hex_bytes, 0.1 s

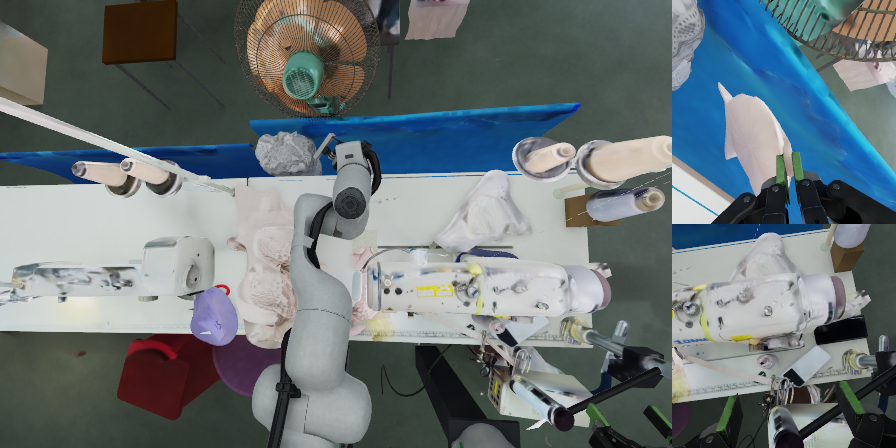R 425 517 -279, 0 87 49, 100 0 -1, 88. L -12 855 279, 4 81 59, 55 -51 66, 9. Camera 912, -9 99 6, 100 9 0

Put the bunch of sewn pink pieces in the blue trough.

8008008008008008000007BC79989B8097F07FFFF9
